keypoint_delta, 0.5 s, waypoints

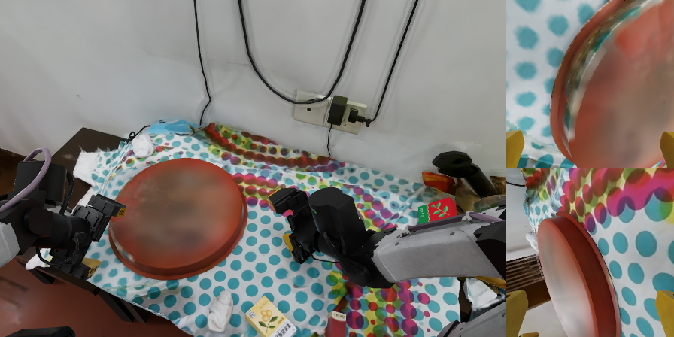R 62 599 387, -53 54 65, 34 84 -42, 89. L -294 583 332, 19 89 41, 39 -46 80, 94. Camera 674, 0 75 66, 100 0 0

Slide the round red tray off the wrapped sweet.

R500508501504501505507506497 L501503498505497502501502496
